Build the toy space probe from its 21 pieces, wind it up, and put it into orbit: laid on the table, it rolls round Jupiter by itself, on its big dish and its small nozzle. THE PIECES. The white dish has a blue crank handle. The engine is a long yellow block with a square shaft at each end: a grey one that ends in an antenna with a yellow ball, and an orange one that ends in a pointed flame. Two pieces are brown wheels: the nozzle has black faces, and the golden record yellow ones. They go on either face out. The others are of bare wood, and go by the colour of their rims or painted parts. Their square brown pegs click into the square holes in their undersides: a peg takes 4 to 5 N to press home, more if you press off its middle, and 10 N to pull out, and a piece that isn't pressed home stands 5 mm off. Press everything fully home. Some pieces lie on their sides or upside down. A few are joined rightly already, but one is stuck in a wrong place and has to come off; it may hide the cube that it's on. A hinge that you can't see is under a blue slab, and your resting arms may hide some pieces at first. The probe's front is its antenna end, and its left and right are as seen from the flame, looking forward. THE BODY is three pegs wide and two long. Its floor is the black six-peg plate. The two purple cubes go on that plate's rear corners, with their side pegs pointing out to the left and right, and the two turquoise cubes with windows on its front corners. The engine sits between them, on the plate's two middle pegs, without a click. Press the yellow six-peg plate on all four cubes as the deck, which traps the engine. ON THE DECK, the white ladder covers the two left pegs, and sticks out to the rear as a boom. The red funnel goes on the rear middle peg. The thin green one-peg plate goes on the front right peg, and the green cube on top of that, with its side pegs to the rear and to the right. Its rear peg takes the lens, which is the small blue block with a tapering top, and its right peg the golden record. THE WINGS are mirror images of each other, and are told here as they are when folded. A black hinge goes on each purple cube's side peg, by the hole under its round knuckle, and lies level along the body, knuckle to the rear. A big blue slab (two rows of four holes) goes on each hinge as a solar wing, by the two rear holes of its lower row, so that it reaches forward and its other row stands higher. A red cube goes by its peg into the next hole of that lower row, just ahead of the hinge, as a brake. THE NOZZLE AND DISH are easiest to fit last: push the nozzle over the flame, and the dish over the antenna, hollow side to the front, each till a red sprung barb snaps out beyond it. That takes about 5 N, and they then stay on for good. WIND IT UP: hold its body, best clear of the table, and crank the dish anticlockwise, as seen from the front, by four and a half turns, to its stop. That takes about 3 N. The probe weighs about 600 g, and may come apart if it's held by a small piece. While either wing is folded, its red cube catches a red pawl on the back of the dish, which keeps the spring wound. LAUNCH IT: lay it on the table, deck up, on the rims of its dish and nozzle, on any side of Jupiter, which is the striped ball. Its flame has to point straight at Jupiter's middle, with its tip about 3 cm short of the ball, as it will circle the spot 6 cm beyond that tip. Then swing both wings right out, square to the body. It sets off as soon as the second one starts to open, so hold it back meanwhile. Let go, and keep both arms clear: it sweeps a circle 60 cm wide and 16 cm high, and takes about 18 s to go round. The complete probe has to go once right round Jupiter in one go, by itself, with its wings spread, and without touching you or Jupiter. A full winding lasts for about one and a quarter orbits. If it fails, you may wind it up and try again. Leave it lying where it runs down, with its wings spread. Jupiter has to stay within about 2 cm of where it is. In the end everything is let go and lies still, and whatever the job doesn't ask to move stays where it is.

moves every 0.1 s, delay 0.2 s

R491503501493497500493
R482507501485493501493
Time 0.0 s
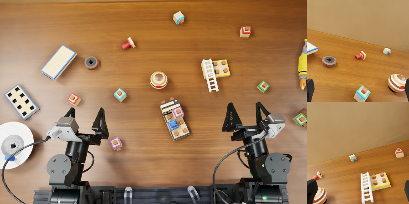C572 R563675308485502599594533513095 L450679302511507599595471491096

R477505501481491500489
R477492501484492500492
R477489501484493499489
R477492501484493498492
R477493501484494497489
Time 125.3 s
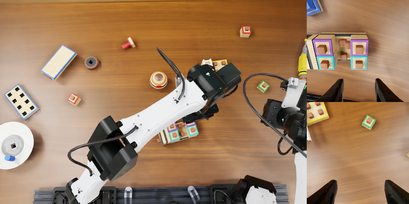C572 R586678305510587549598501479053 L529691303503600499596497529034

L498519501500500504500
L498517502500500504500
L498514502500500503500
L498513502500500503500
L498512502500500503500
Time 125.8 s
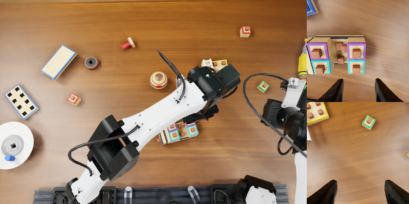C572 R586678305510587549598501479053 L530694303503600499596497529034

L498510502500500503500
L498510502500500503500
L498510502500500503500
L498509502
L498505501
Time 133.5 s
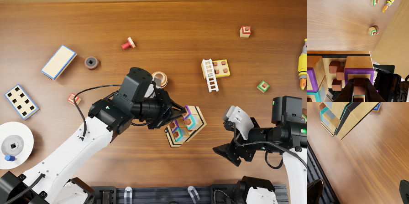C572 R544684283435575511548530583084 L517674299586549510542418539013

R468481479511479523500 L475489453505513478490
R470480480511481523500 L476494452505514480490
R477483485509486519500 L483497460503512485490
R480483487508489517500 L485500464502512489490
R482484488507490516500 L486503467502510491490
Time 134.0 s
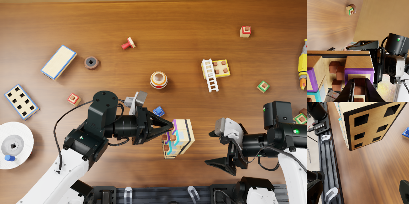C572 R535679276419558500520527594084 L508669286597523506521405525013

R483485488506491516500 L486504469504509491490
R485486489505492514500 L488505472504509492490
R488489491503494511500 L491506478501507495490
R488491492502496510500 L495506484500506497490
R487494493501497508500 L496504488500504498490
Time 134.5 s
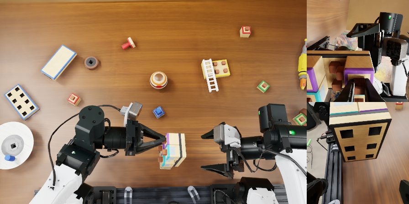C572 R530675273412548497507521598084 L504669279599514500514403519013

R486495493500497508500 L497505491500503498490
R487496493497498507500 L497506491500503498490
R487497493495499507500 L497507492499503499490
R487497493494499507500 L497507492498503499490
R490496492493500506500 L497504493
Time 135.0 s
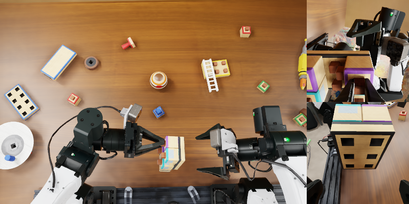C572 R527675272410544496503513599084 L504669277599512498513402518013

R494496493492500505500 L498502495
R496497494493500504500 L499500498
R496497495495499504500
R496497494496499504500
R496497494496498504500
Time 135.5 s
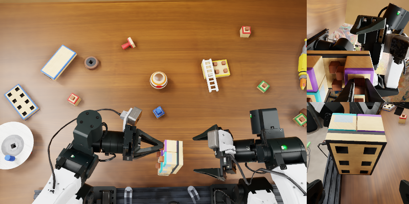C572 R525675272410543497504515599084 L503670276599511495512402518013

R497497496497499503500
R498498497
R499499498
hold
hold
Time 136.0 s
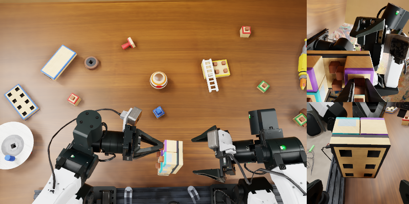C572 R524674270408539495502519598084 L503670276599511495512402518013

hold
hold
R492507501500500498500
R485513502500501496500
R482515500495503496500
R484515500489506495500
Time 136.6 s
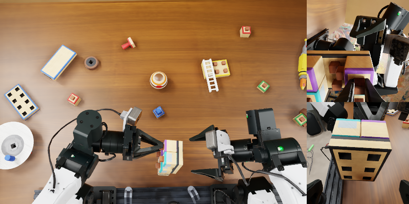C572 R521675271408538494498510599084 L503670276599511495512403519013

R490512502488508495500
R492512504489508495500
R492510506493507496500
R492509506495506496500
R496508506496506496500
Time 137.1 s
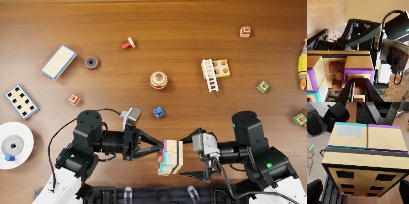C572 R515677269408538492498516599084 L503670276599511495512403519013

R497507506498506496500
R496507506500505497500
R497506506500505497500
R498504504499503498500
R499501503499502500500
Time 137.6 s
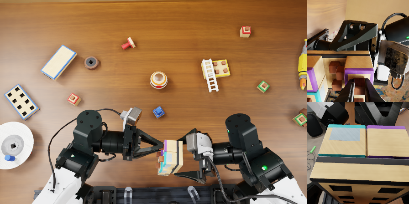C572 R512679269408539492500519598084 L503670276599511495512403519013

R499500503
R500501503
R500500503
R500500503
R500500503
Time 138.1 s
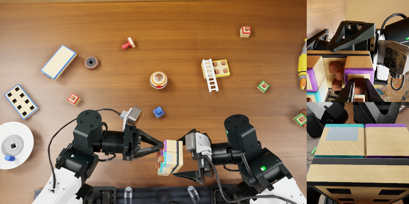C572 R512679269408539492501521598084 L503670276599511495512403519013

R500500503
R500500502
R500500502
hold
hold
hold
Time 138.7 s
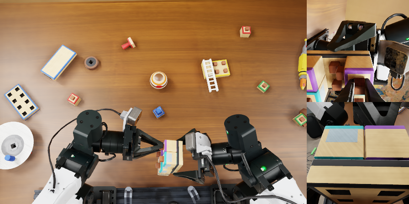C572 R512679269408539493501520598084 L503670276599511496512403519013

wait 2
R500501501501500499468
R500501501501500500468
R500500500501500500485
R500500500500500500490
R500500500500500500490
R500500500500500500490
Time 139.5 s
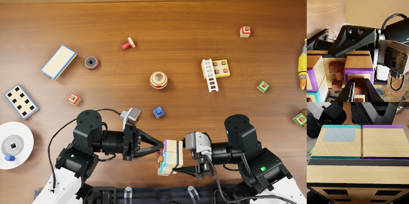C572 R512679270408539494502520598064 L503670276599511495512403519013

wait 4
R502503501500501499490 L499500501501499500490
R503505503499502498490 L498499502
R504508504499504497490 L497499503501498500490
R504510504498504496490 L495498504
R505511505498505495490 L495498505501497500490
R506512505498505495490 L494497505502497500490
R506511505498505495490 L494496505502497500490
R506510505498505496490 L495496505502497499490
R505509504498504497490 L497495504503499499490
R504508503498503497490 L498495503503499499490
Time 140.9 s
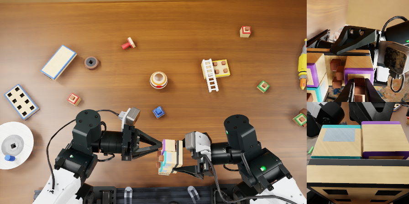C572 R512680270409541496504520598064 L502671276599512497513403521013

R502506501498502498490 L496494501
R501503499499500499490 L493494500502501499490
R500501498 L493494500
R499497497500498501490 L493493498503503499490
R497491496501496504490 L495491494504505498490
